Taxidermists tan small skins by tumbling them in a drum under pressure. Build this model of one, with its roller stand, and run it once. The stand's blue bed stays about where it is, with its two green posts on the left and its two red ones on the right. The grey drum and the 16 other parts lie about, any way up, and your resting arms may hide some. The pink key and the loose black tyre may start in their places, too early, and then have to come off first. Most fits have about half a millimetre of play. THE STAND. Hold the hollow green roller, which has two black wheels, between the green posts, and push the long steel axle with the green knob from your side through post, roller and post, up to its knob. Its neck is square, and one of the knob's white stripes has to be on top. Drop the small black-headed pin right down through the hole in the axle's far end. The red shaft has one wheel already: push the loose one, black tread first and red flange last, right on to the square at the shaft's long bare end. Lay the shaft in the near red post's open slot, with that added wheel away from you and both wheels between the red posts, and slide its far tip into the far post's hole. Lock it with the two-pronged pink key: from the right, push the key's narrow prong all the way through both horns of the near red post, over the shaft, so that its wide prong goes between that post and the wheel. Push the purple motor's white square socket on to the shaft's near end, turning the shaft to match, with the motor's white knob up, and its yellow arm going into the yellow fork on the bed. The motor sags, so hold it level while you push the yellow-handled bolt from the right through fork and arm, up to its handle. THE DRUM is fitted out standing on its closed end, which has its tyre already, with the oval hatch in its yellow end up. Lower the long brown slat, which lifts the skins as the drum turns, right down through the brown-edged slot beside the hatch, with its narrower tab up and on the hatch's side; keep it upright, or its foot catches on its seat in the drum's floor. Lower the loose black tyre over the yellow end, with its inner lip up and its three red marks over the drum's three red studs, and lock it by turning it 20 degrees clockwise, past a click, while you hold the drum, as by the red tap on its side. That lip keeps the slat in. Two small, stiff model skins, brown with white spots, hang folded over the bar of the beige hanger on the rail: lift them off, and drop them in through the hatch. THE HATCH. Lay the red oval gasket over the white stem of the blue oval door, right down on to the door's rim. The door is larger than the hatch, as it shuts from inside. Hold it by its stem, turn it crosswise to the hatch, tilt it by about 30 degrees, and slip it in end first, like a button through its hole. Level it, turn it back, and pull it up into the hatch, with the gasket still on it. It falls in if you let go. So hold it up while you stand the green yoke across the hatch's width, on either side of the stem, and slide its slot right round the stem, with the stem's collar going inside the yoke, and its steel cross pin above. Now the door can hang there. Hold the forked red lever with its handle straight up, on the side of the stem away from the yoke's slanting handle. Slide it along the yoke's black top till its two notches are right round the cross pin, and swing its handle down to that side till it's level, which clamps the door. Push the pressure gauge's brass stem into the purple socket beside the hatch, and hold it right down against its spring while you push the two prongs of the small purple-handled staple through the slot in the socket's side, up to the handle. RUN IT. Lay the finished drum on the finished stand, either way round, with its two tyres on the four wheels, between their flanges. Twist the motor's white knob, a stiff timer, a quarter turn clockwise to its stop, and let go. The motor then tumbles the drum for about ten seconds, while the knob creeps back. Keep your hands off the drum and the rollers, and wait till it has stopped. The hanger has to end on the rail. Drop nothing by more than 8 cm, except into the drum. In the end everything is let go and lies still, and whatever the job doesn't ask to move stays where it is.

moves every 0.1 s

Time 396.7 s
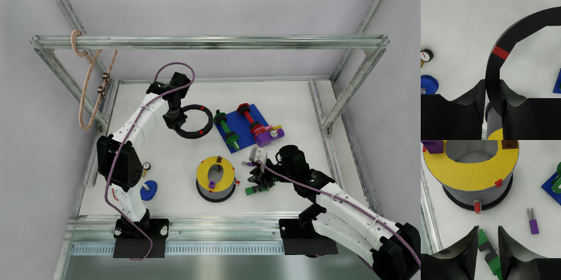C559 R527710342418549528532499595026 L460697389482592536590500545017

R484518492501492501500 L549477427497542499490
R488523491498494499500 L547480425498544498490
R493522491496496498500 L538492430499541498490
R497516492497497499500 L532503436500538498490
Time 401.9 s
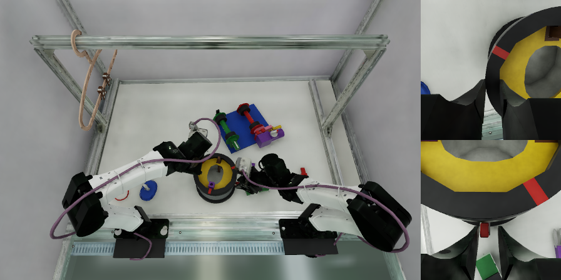C559 R516725341416550521525500597026 L479709351514587548597497476017

L498505503
L498503503
L498503503
L497503503
L498503503
L498503502
L498503502
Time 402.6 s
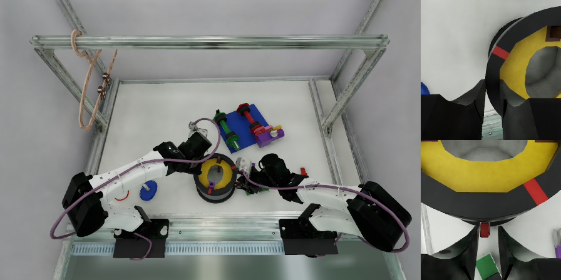C559 R516725341416550521525500597026 L479710351515587548597497476017

L498503502
L498502502
L498502502
L498501501
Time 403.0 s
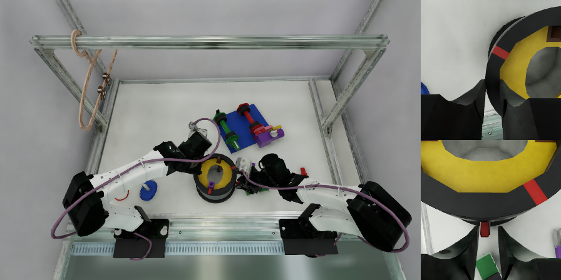C559 R516725341416550521525500597026 L479710352514587547597497476017

L498501501
L498500501
L498500501
hold
L498500501
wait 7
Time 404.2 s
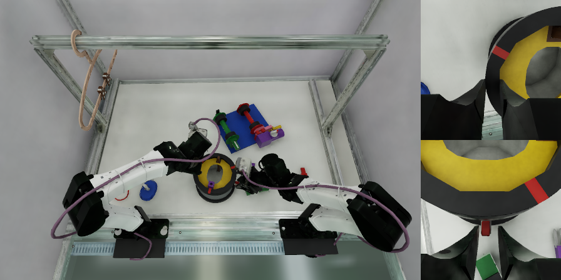C559 R516725341416550521525500597026 L479710352514587548597498477017

hold
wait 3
R499500500 L500499500500500502490
R497500499500501500500 L500498499500500503490
R497500499500501500474 L501498499500500503490
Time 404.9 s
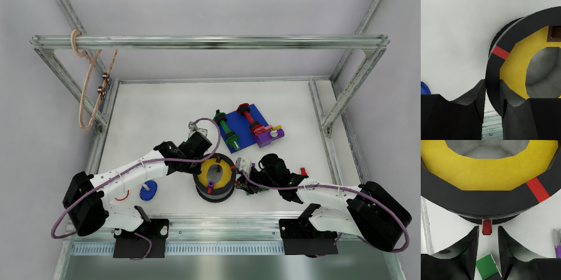C559 R516725340416550521524500597022 L479710352513587548597498477017

R498500499500501500474 L500498499500500503490
R499500502500502500484
R499501501500502500489
R499501501500502500489
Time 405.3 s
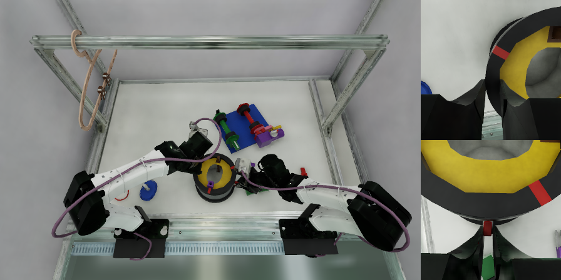C559 R516725340416550521524500597012 L479710352512587548597499477017

R499501501500502500489
R500500501 L501499501500503501490
L502499504500507501490
L503499505500510500490
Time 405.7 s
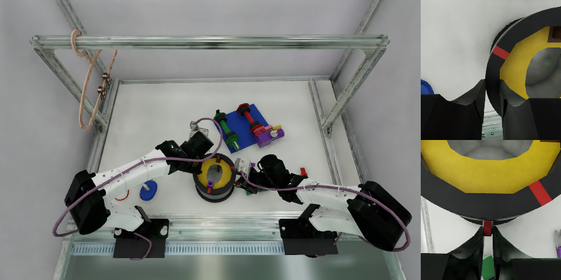C559 R516725340417551522525500597012 L478710352511587548597501476017

L504499506500513500490
L505500507500515500490
L506500507499517500490
L506500507499518500490
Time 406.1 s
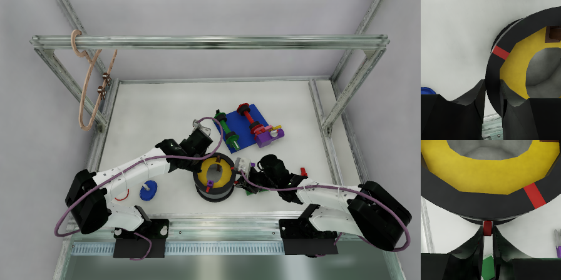C559 R516725341417551523527501596012 L479710354515587547595502468017

L507499506499519500490
L507499506500519499490
L507499506500519499490
L508499505500519499490
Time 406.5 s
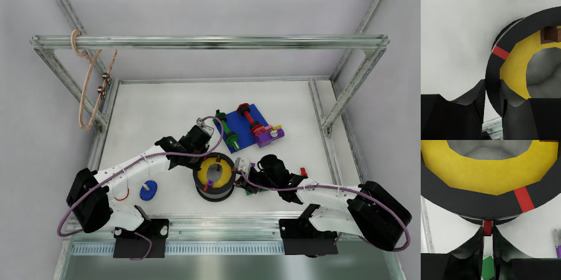C559 R516725341417551523527500596012 L480710356520587545590502457017

L508499505499519499490
L509499505499519499490
L509499505499519499490
L509498504500520499490
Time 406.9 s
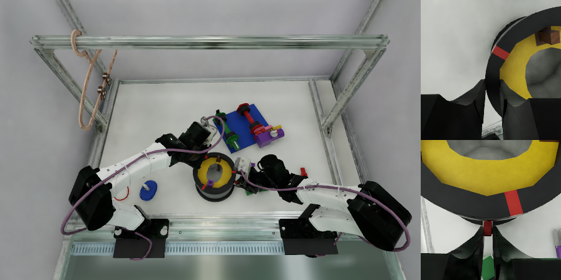C559 R516725341417551523527500596012 L481710358523588542586502449017

L509498504500520499490
L508498503500517498490
L507498501500513498490
L504498498500507498490
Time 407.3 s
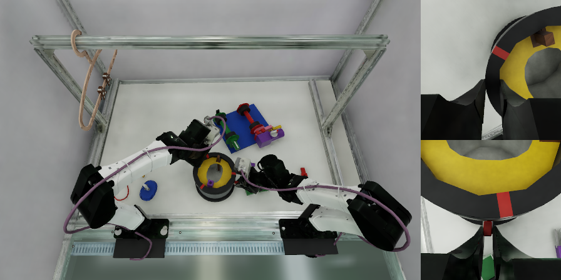C559 R516725341417550523527500596012 L482710359527588540581502441017

L502498497500504498490
L502498497500504498490
L502498497500504498490
L502498497500504498490
L502498497500504498490
L502498497500504498490
L502498497500504498490
L502499497500504498490
L502499497500503498490
L502499498500503498490
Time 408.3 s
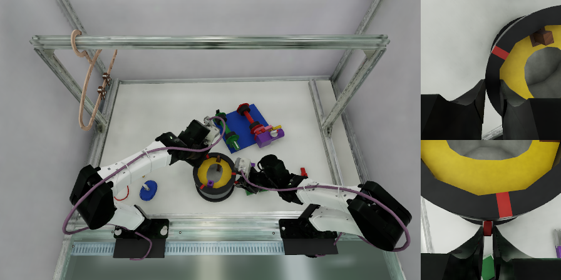C559 R516725341417550523527500596012 L482710359528587540580502440017

L501499499
hold
L502499499
hold
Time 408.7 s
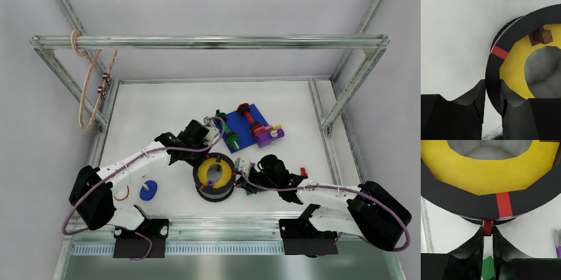C559 R516725341417550523526500596012 L482710359529587539579501439017

hold
R500500503500497500490 L499499499500497500490
R500500506500495500490 L496499499500493500490
R499500509500490500490 L493500498500488500490
R498500512501488499490 L491500498500485500490
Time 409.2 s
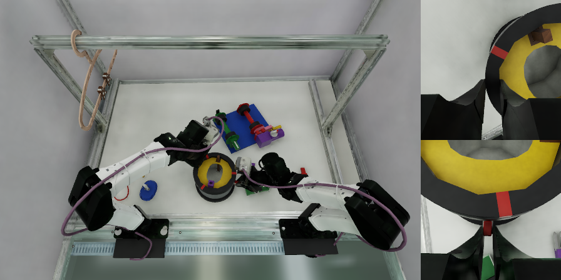C559 R516725342415549518521501598012 L482710358528587540581500442017

R497500513501489498490 L491500498500485500490
R498500511501490498490 L492500499500485500490
R498500511501491498490 L492500498499484500490
R498500511501490498490 L493500498499484500490
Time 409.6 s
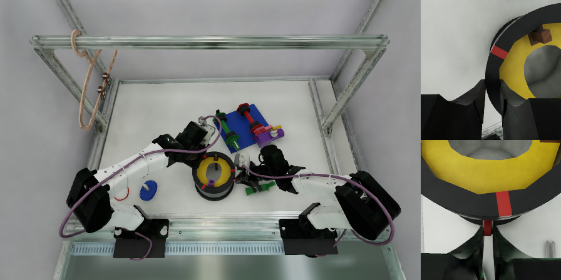C559 R516725345413549510512501599012 L480710358525587542586500449017

R498500509501492498490 L493500498500485500490
R499500509501493498490 L494500498500485500490
R499500509500493498490 L494500498500485500490
R499500508500495498490 L495499499500487500490
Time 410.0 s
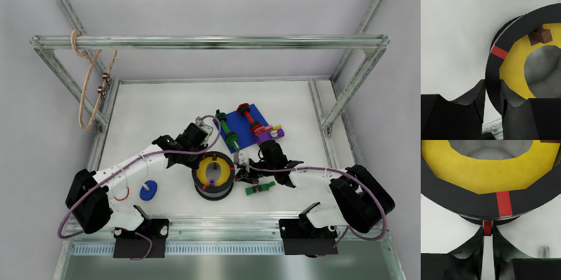C559 R515725346413549504505501600012 L479710357521587544590500456017

R499500507500497498490 L496500500500489500490
R499500504 L497500500500491500490
R499500504 L497500501500492500490
R499500504 L497500501500492500490
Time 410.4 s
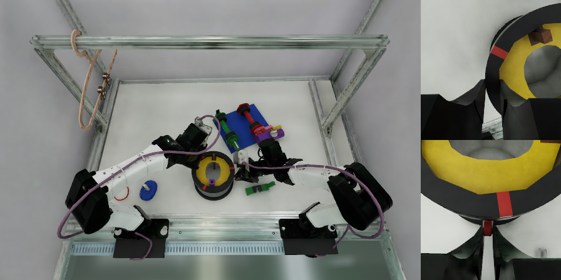C559 R515725347413549502503500600012 L478710357520587544591500458017

R499500504 L498499501500492500490
R500500503 L498500501500493500490
R500500503 L499499502500495500490
L500499503501497500490
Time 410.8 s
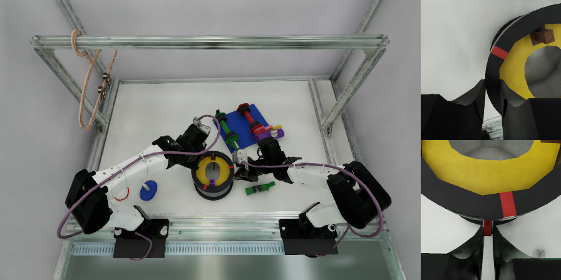C559 R515725347414550501501500600012 L478710357518588545593501462017

L500499503
L501499503
L501499503
L501499503
L501499503
L501499503
L501499503
L501499502
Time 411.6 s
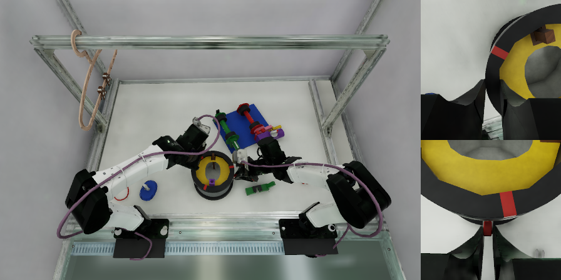C559 R515725348414550501502500600012 L478710357517588545593501463017

L501499502
L501499502
L501499502
L501499502
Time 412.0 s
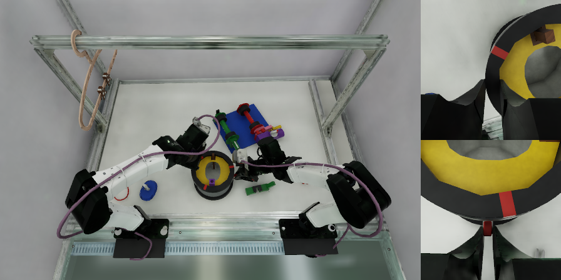C559 R515725348414550502502501600012 L478710357517588545593501463017

L501499502
L501499502
L501499502
L501500501
L502500502500502499490
L503500504500504499490
L503500503500504499490
L503499503500504499490
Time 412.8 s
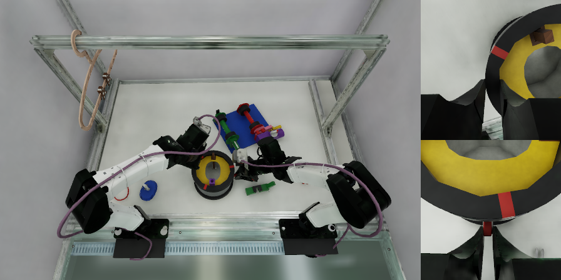C559 R515725348414551503503500600012 L478710357517587546593501462017

R500500499500499501519 L502500501499503499518
R500500499500499501519 L501500500499501499518
R500500499500499501518 L501500499499500499516
L501500496498499499500
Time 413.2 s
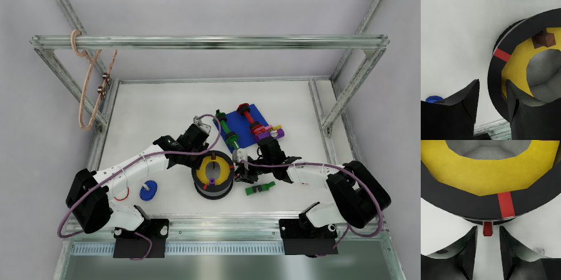C559 R515725348414551502503501600030 L478710358516586548593503462034

R506498493498498499500 L499490494
R512496488495497498500 L497480492497500500500
R516491487495498497500 L500470508505499498512
R518484488496497498500 L502466522512499497512
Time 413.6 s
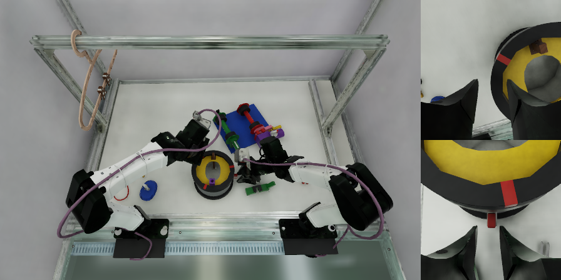C559 R518725347415552501504505600030 L478703362516584553593505464041

R518479490498498498500 L498461542523497497509
R520478490498498498500 L495453560533495497500
R526480496497504494500 L486440570540491498500
R530481503496510491500 L479430573544488499500
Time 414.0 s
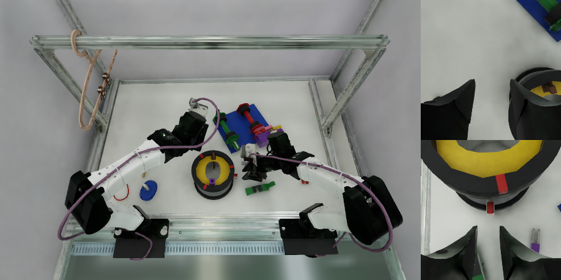C559 R523717348415553503507506600030 L476692378510565575595515474045

R542477516494523487500 L467425564543485500500
R553475527492535482500 L459424557542482502500
R567469529490546481500 L449425543539478503500
R574465526489553481500 L443427533537475503500
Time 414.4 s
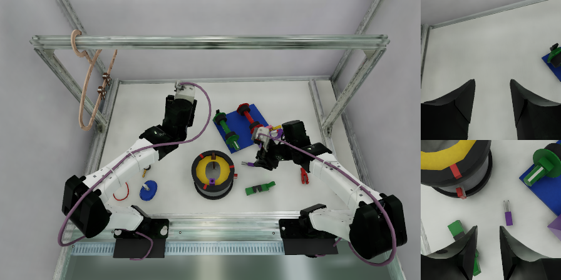C559 R536705358426561528538505592030 L463671396491530595597524502045

R581463514488556483500 L436430520534472502500
R583462504489557485500 L430430510533469501500
R583461492490557488500 L425435498531466498500
R582460484492557491500 L422440489530464496500
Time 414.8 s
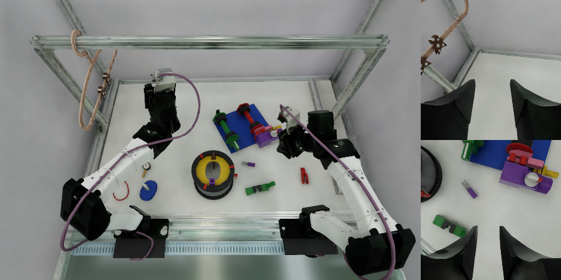C559 R555691364451568555576503565030 L446654401463503593591521536045

R572463477495551494500 L423454482527464494500
R563467475497545495500 L425465478524464493500
R546474478499534497500 L437483485520469493500
R534478483501525498500 L447497495515475494500
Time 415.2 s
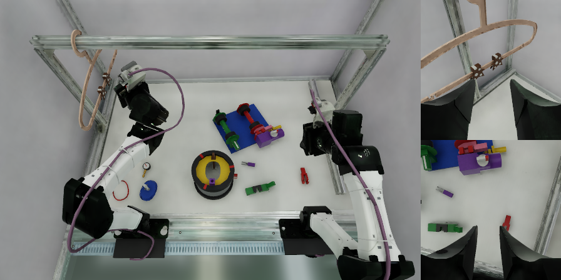C559 R574677359482567572597501523030 L419640394425485565566497575045

R522488488500516498500 L459515509509481498500
R515495491499510498500 L465523516505485500500
R510500493499506498500 L470525521502491503500
R508501495499505498500 L474524523499495504500
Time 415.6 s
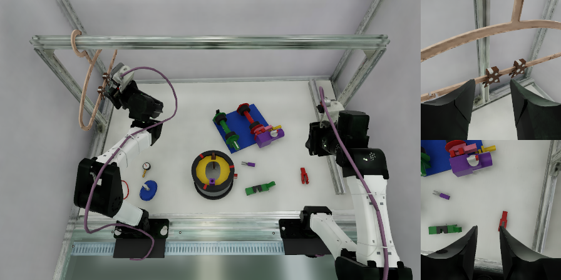C559 R577674358487567573599502515030 L407648398413485546548491587045

R507500496499504497500 L477516519498500505500
R507500496499504497500 L480511518497503505500
R506500496500503497500 L489505515498505505500
R504499497 L498504516497508505500
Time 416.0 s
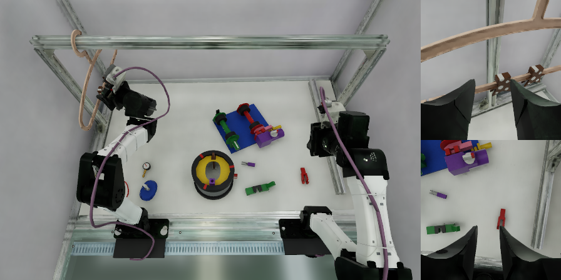C559 R578675357491568573599501512030 L399651398409486539541490591045

R502499498 L504503517496509506500
L506502516496510506500
L506501516496510506500
L506501516496510506500
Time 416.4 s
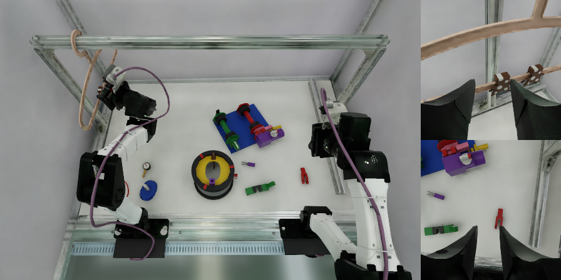C559 R579674356492567574599499511030 L399652399410486540542491590045

L505501515496509506500
L504500512497508505500
L503500509498506504500
L503501506499504503500
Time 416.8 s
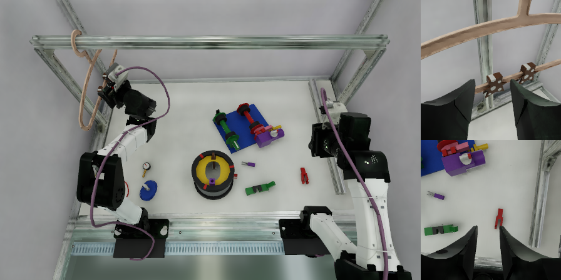C559 R579674356492567574599499511030 L400652402413484546547495588045

L502501503
hold
hold
hold
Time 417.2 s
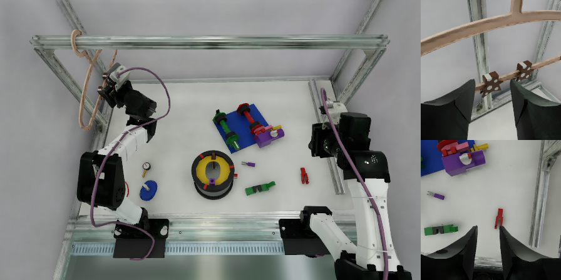C559 R579674356492567574599499511030 L401652403414483548549496587045

L499499498
L499499498
hold
hold
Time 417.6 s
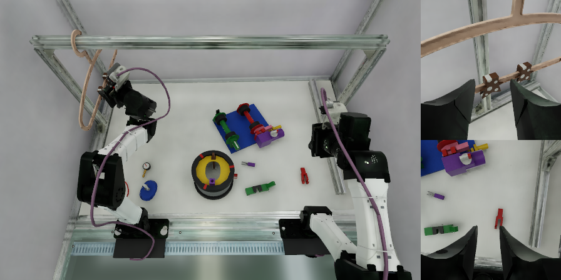C559 R579674356492567574599499511030 L401652403414482548549495587045

hold
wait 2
L493505503499499499500
L487508506498498499500
L486508507498498499500
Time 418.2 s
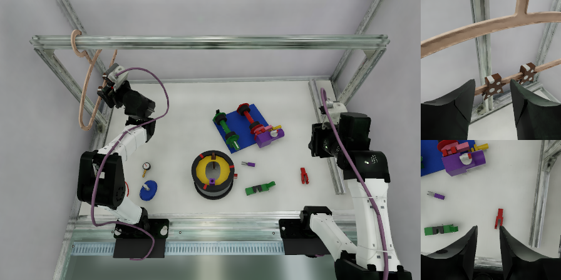C559 R579674356492567574599499511030 L399653403413483546548495588045

L487508509
L491504510499501500500
L492501510
L494498509
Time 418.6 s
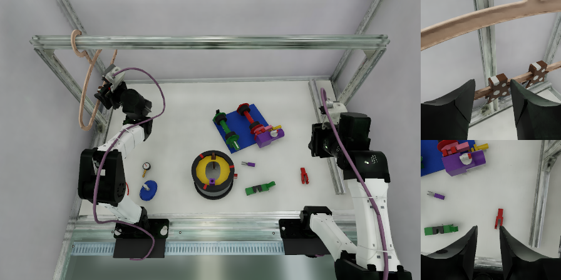C559 R579674356492567574599499511030 L394657404412484544545499589045

L496497509
L496496510502502500500
L495497510503502500500
L494497511503502500500
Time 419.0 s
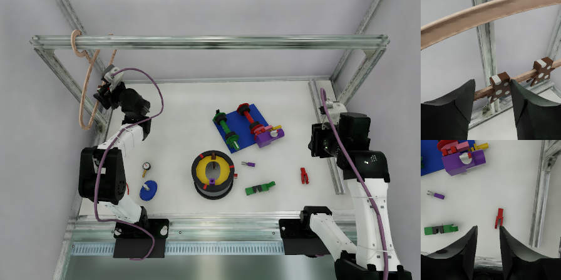C559 R579674356492567574599499511030 L392659405412485544545501589045

L496494509503502499500
L498491507504503499500
L501489506504503499500
L501489505504502499500
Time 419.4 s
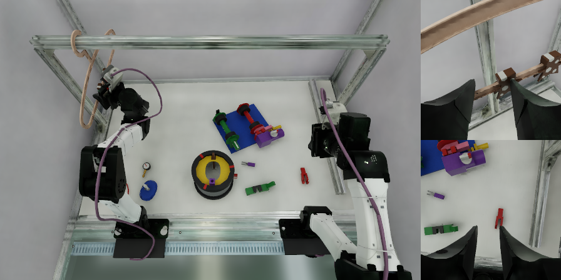C559 R579674356492567574599499511030 L391660406412485545545501589045

L501488504504502499500
L501488504504502499500
L501489503504502500500
L501492502
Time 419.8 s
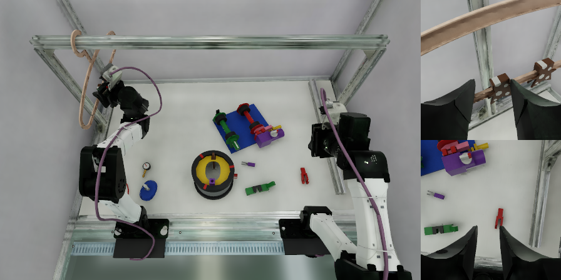C559 R579674356492567574599499511030 L392658407412484546546499589045

L500495500
L500496499
L500496499
L500496499
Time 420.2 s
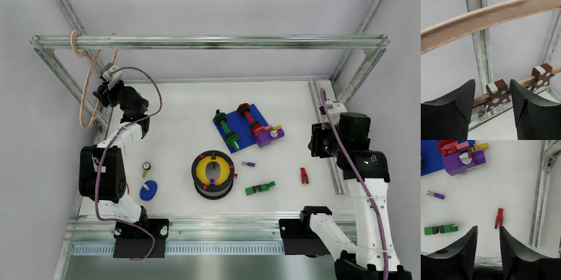C559 R579674356492567574599499511030 L392658407413484546547499588045

L500496499
L500497499
L500497499
L500498499
hold
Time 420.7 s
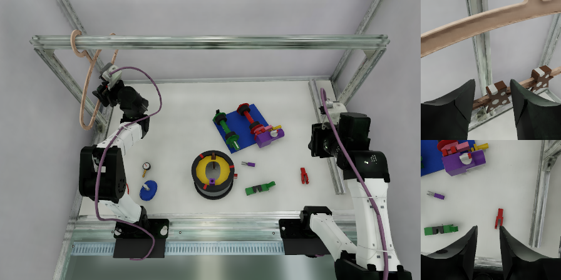C559 R579674356492567574599499511030 L392657407413483546547497588045

hold
hold
hold
L500500499499500500467
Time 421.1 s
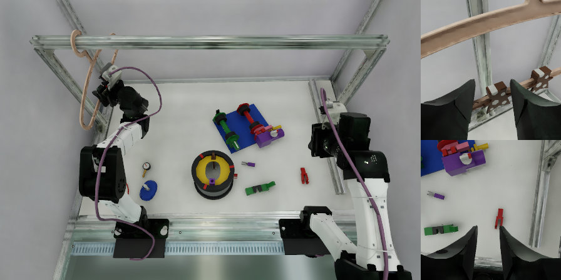C559 R579674356492567574599499511030 L392657407413483546547497588041

L500500499499500500467
L500500499499500500475
L500500499499500500488
L500500499499500500488
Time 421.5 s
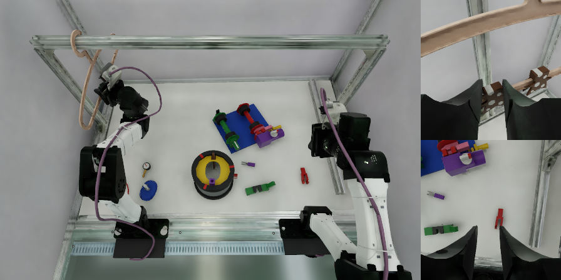C559 R579674356492567574599499511030 L392657407413483546547497588025

L500500499499500500488
hold
hold
L500502500
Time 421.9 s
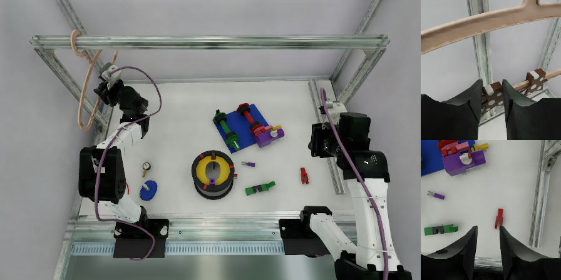C559 R579674356492567574599499511030 L392656407413483546547497588025

L500502501
L500502501
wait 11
L500495500
L500489500
L499483500
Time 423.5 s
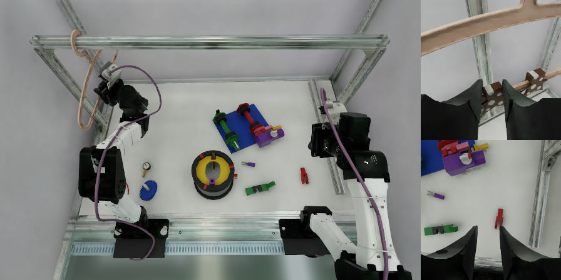C559 R579674356492567574599499511030 L392656408413484546547499588025

L499477499
L499475497
L499473496
L499478495
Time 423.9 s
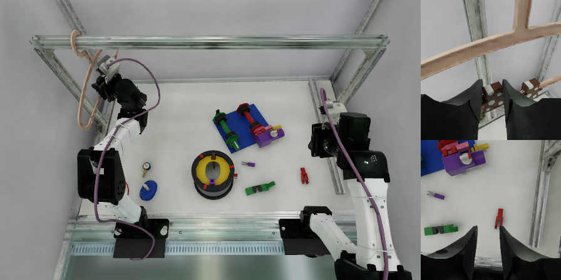C559 R579674356492567574599499511030 L392651408413484546547499588025

L499485495
L499491496
L499494497
L499493497
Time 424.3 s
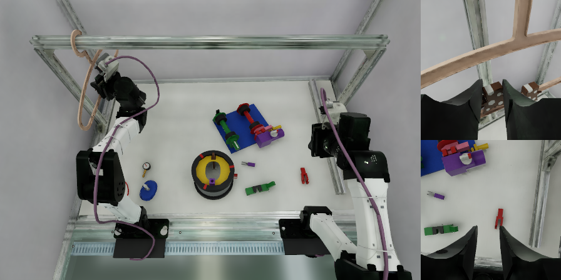C559 R579674356492567574599499511030 L392649408413485546547500588025

L499492496
L499492497
L499493497
L500495498
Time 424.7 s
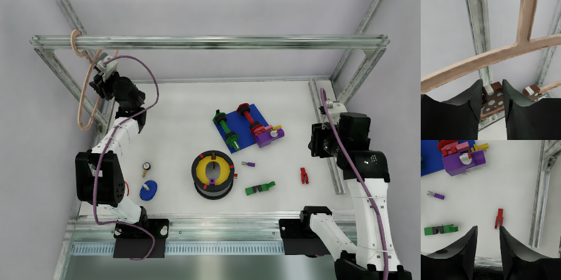C559 R579674356492567574599499511030 L391648407413484546547499588025

L500498500
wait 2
L510498493501499499490
L519497486501498499490
L536499489498505501490
